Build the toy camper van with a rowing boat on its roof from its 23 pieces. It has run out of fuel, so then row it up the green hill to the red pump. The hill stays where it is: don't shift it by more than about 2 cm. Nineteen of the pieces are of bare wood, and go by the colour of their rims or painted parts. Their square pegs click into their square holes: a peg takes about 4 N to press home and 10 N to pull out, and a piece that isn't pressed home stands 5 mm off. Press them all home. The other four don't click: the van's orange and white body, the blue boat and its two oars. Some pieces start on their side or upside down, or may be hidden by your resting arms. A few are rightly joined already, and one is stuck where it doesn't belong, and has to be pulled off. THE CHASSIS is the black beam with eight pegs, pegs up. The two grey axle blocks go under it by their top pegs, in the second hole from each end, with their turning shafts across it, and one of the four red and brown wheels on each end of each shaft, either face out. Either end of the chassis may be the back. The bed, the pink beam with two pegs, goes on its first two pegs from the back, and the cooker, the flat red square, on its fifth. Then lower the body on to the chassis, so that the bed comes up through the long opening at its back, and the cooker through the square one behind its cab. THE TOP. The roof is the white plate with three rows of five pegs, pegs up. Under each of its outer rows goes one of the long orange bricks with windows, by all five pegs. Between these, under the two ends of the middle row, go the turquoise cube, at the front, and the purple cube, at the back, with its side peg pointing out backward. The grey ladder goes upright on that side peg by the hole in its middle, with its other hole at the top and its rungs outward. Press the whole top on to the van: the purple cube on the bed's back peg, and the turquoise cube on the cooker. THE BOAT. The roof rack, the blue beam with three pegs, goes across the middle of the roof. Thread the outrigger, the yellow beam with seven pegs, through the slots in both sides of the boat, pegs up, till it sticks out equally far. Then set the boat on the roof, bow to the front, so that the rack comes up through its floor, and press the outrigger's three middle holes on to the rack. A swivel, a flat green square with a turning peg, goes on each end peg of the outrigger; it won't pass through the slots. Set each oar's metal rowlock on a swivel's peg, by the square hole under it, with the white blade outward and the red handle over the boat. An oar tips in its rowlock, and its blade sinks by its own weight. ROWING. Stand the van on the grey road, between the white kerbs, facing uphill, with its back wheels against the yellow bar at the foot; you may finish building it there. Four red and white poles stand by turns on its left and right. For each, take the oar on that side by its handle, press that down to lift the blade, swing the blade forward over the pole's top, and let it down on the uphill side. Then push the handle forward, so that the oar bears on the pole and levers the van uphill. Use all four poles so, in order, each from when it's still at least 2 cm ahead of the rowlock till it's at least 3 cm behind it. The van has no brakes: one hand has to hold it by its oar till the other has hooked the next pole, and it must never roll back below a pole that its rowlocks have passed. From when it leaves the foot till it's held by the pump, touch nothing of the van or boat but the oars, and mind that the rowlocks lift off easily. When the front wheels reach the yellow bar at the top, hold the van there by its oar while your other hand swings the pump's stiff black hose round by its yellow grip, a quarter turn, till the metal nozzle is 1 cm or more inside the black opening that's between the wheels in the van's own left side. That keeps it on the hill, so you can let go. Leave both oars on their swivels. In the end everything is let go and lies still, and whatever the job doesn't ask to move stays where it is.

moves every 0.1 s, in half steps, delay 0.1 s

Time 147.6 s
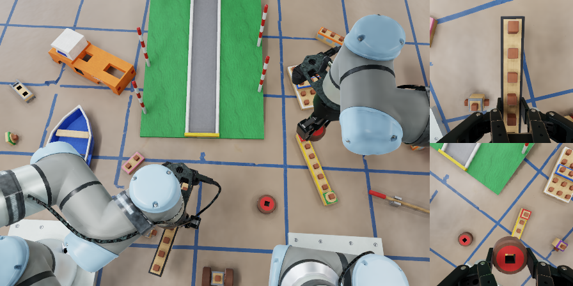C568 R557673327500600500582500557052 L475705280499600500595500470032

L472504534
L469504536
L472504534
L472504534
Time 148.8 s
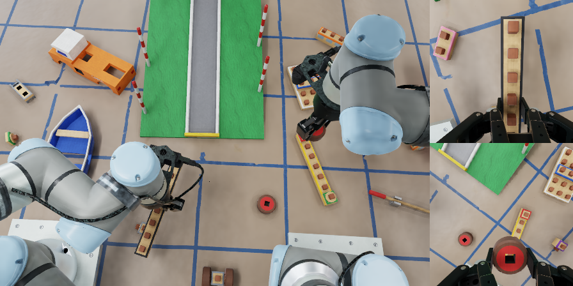C568 R557673327500600500582500557052 L465707291499600500595500470032

L483508521501500497490
L485508520
L487508519
L487508516
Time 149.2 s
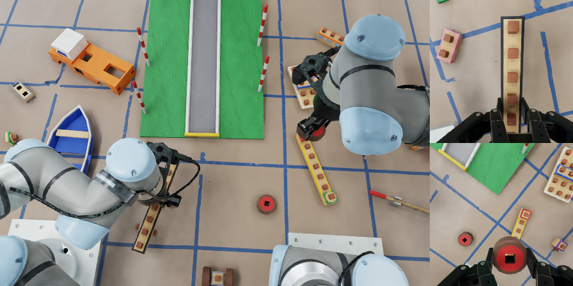C568 R557673327500600500582500557052 L463708293500600500595500470032

L489506515
L490506514
L490506514
L492504510
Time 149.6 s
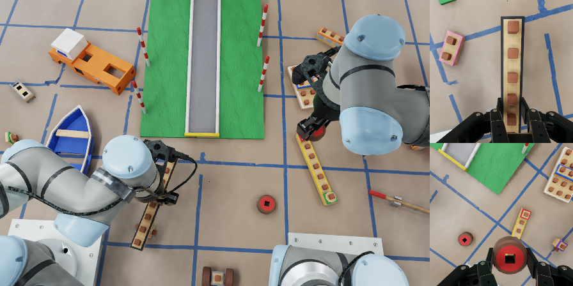C568 R557673327500600500582500557052 L462709294500600500595499470032

L494506509
L496506505
L498508504
L498508504
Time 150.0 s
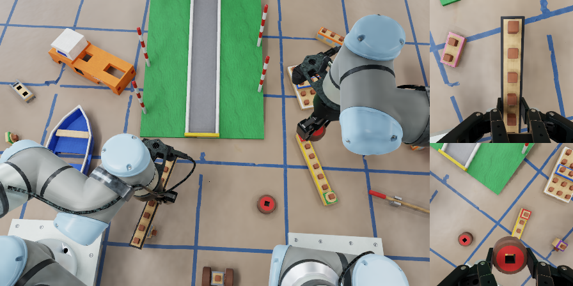C568 R557673327500600500582500557052 L461710295501600500595499470032

L498508504
L498508504
L498508504
L499508503
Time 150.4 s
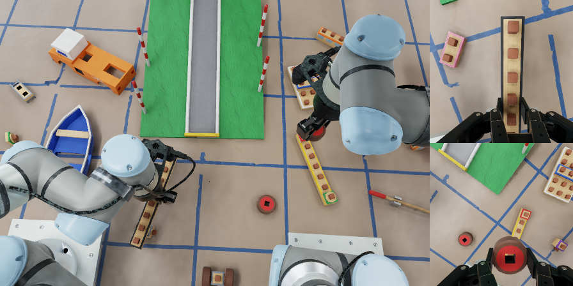C568 R557673327500600500582500557052 L461711295501600500595499470032

L499508503
L499508503
L498508504
L498508504
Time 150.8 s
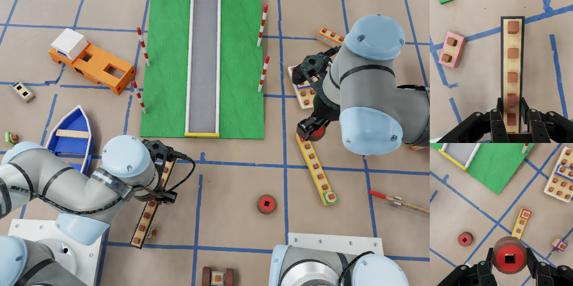C568 R557673327500600500582500557052 L461712296501600500595499470032

L499508506
L499506503
L499504503
hold
